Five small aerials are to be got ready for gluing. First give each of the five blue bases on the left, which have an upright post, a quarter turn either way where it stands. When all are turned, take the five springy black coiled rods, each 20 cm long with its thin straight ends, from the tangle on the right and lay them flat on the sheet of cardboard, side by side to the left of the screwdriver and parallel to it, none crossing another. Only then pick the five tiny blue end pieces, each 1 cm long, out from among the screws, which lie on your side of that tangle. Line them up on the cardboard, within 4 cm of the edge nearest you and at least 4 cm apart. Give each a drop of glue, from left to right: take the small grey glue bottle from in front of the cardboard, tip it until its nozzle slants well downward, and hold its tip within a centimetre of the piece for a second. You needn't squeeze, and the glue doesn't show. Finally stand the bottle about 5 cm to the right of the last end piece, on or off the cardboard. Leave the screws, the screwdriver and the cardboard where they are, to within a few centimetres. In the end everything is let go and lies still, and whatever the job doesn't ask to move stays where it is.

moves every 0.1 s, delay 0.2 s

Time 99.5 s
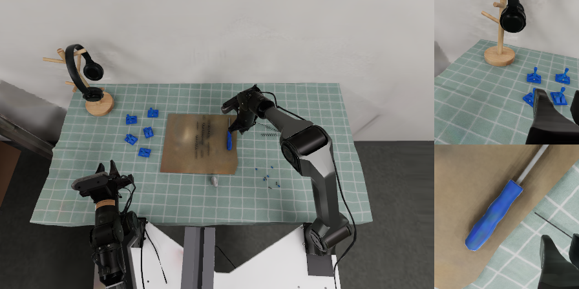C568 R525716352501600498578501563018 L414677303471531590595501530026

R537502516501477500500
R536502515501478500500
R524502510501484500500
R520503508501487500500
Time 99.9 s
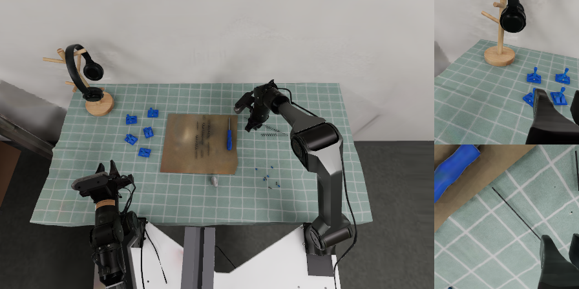C568 R538716357502600498561500580018 L414677303471531590595501530026

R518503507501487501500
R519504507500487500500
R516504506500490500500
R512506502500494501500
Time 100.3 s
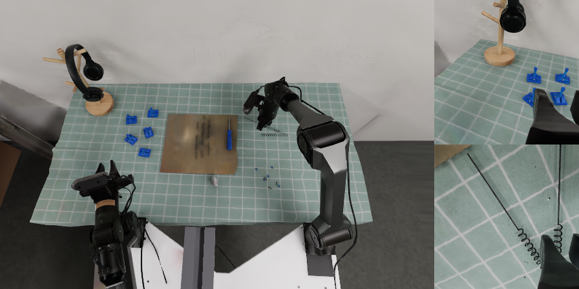C568 R544716359502600499549500587018 L414677303471531590595501530026

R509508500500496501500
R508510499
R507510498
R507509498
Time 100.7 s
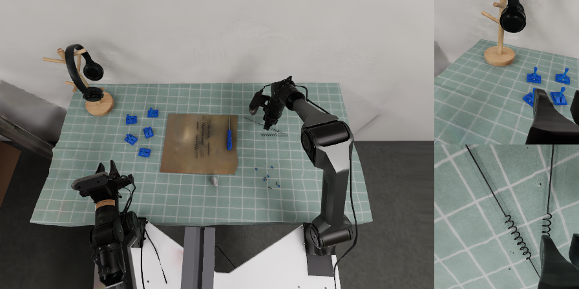C568 R548717360502600500544499590018 L414677303471531590595501530026

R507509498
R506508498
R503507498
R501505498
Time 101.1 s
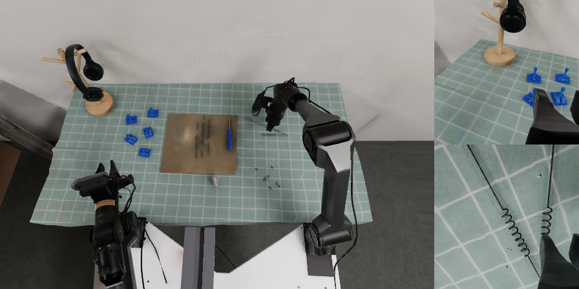C568 R551719359502600500543499590018 L414677303471531590595501530026

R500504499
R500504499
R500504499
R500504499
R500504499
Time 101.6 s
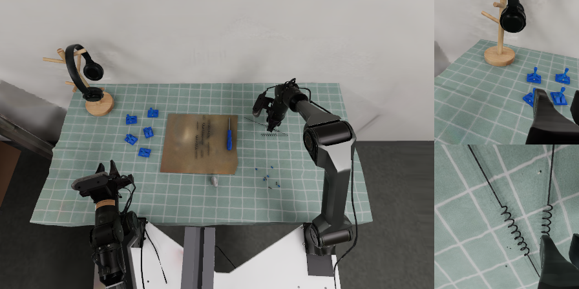C568 R551719359502600500543499590018 L414677303471531590595501530026

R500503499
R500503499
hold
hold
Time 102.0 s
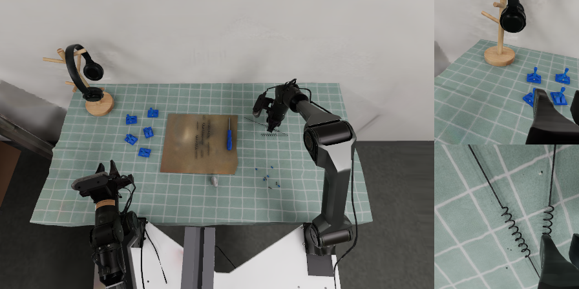C568 R551720359501600500543500590018 L414677303471531590595501530026

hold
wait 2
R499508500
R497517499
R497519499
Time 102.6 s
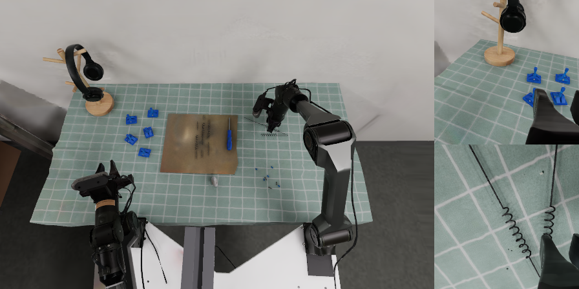C568 R551720359501600500543500590018 L414677303471531590595501530026

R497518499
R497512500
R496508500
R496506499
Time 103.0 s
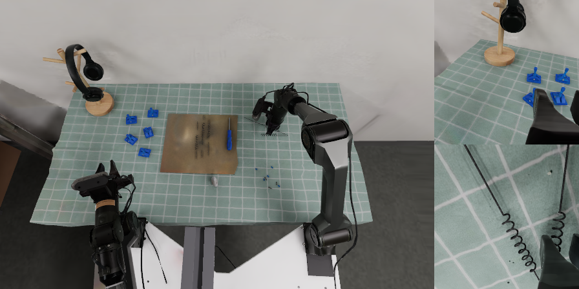C568 R551726359501600499544500590018 L414677303471531590595501530026

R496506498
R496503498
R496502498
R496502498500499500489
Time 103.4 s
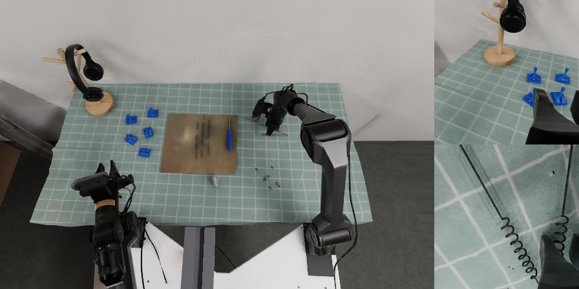C568 R551727359501600499544500590018 L414677303471531590595501530026

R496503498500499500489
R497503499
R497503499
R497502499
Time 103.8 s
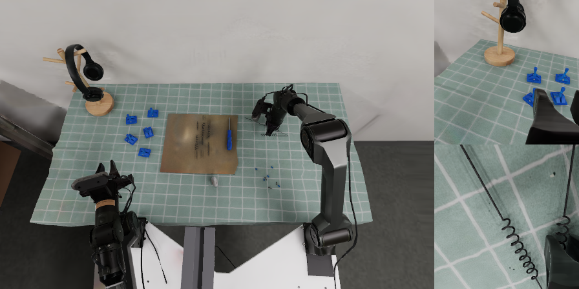C568 R551727359501600500544500590010 L414677303471531590595501530026

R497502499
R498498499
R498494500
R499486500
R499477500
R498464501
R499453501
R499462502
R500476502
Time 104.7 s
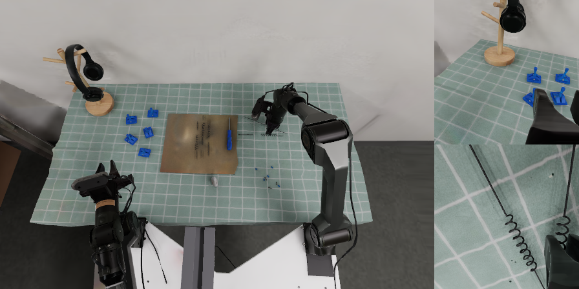C568 R550721359501600499543500590010 L414677303471531590595501530026

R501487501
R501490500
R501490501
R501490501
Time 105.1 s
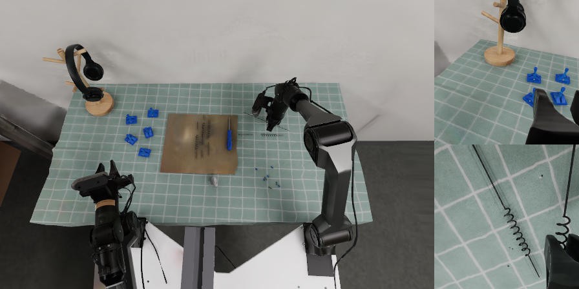C568 R550717359500600500543500590010 L414677303471531590595501530026

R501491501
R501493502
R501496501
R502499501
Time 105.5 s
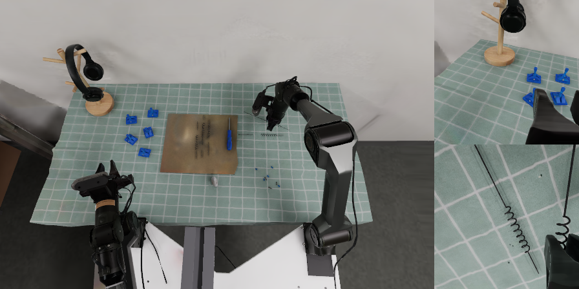C568 R550715359500600500543500590010 L414677303471531590595501530026

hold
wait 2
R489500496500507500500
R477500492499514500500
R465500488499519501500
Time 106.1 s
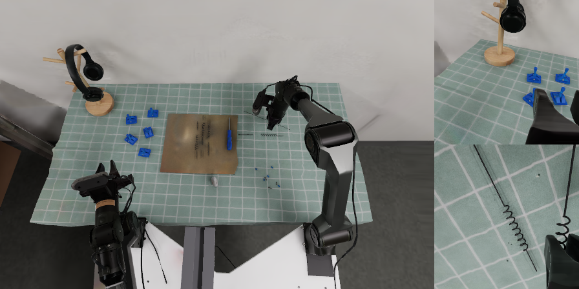C568 R550715359501600500544500590010 L414677303471531590595501530026

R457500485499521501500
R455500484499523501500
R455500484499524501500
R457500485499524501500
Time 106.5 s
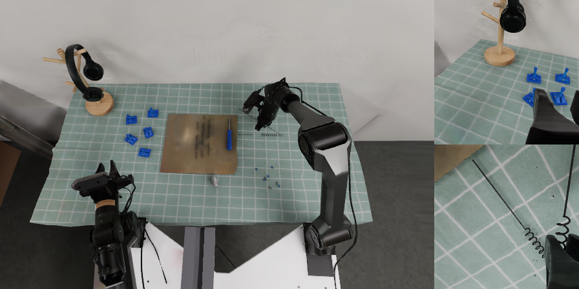C568 R538715356500600499564501577010 L414677303471531590595501530026

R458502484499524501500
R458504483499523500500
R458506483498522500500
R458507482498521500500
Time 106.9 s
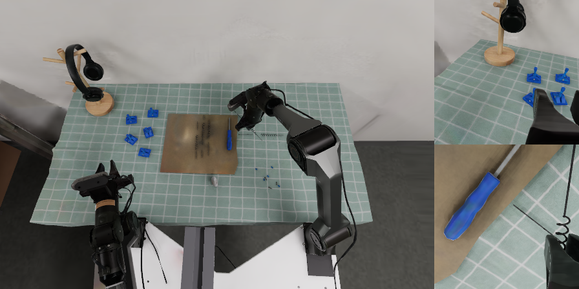C568 R524713353499600500582501557010 L414677303471531590595501530026

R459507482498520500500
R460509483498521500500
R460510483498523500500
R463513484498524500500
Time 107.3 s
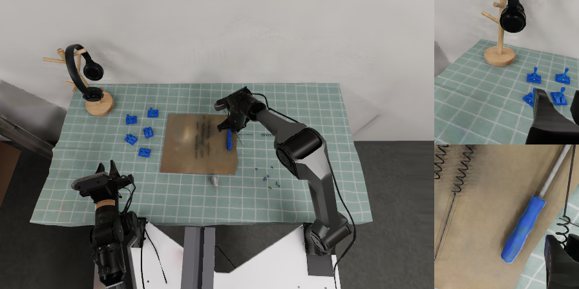C568 R510714349498600500593501535010 L414677303471531590595501530026

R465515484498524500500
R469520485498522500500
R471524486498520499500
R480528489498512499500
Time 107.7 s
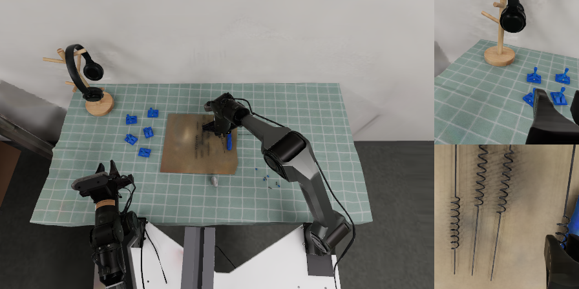C568 R498717345498600500600502509010 L414677303471531590595501530026

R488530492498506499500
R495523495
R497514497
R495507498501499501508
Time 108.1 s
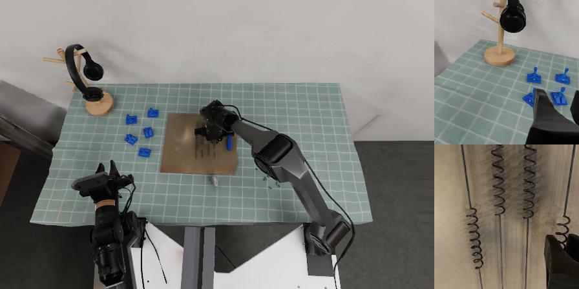C568 R494724342500600497600500498010 L414677303471531590595501530026

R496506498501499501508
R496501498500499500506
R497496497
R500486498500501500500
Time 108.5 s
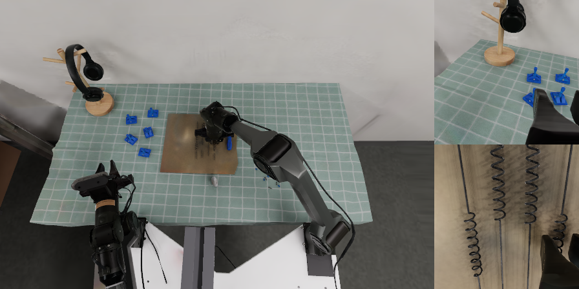C568 R494725343499600498600501497017 L414677303471531590595501530026

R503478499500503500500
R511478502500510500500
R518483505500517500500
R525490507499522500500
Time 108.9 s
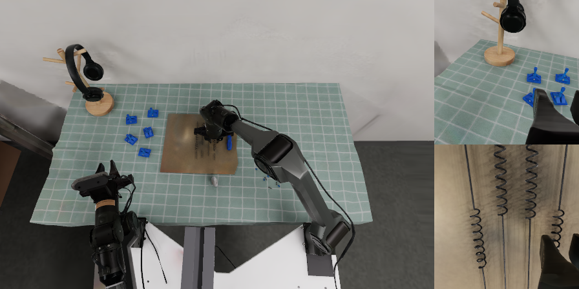C568 R494719343498600499600502494018 L414677303471531590595501530026

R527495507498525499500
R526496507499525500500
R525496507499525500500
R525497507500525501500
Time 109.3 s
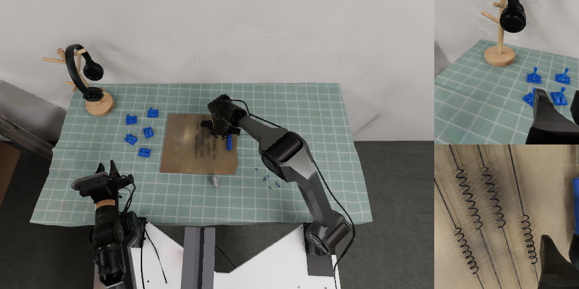C568 R502716345499600499595501469018 L414677303471531590595501530026

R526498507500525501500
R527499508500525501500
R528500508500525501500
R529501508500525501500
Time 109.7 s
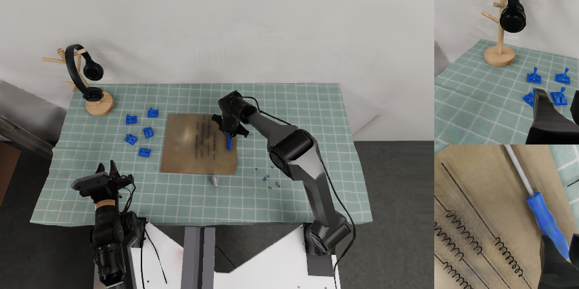C568 R511715346499600499583500444018 L414677303471531590595501530026

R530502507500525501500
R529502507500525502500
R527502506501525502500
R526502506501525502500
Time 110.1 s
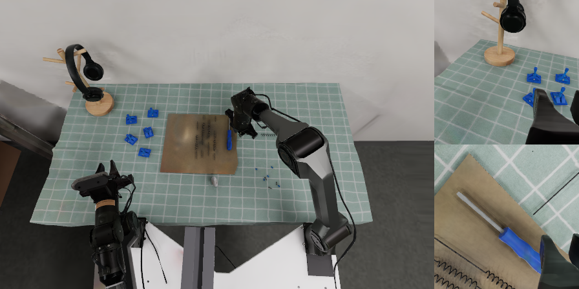C568 R522715348500600499564499423018 L414677303471531590595501530026

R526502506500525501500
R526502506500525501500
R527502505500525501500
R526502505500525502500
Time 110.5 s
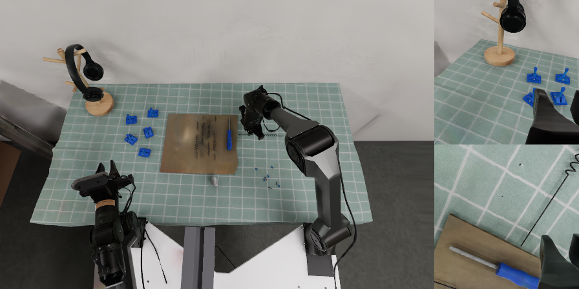C568 R531716350500600500540500408018 L414677303471531590595501530026

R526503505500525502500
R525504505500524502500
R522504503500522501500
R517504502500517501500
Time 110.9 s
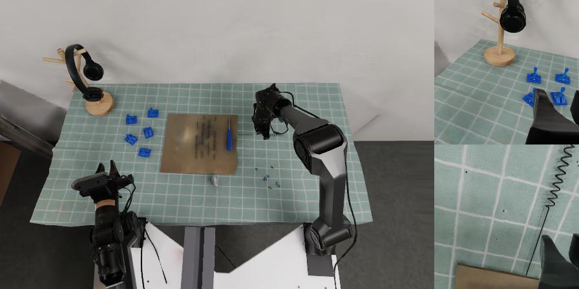C568 R540716351500600500514500401018 L414677303471531590595501530026

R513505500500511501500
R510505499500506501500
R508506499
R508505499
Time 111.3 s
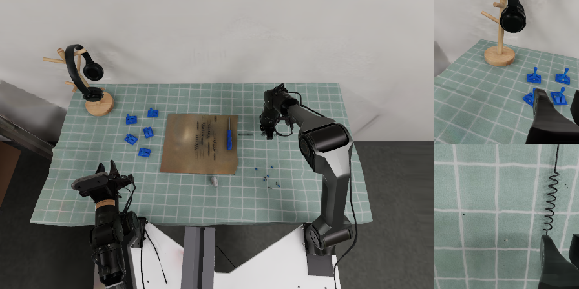C568 R546718351500600500500500400018 L414677303471531590595501530026

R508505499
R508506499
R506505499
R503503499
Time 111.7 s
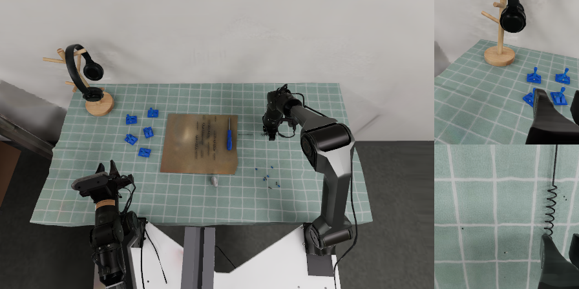C568 R548719351500600500497500400018 L414677303471531590595501530026

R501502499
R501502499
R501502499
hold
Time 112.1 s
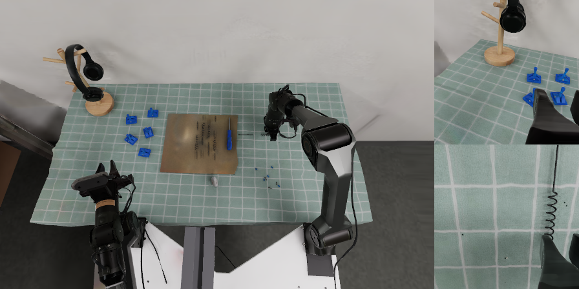C568 R549720351500600501497501400018 L414677303471531590595501530026

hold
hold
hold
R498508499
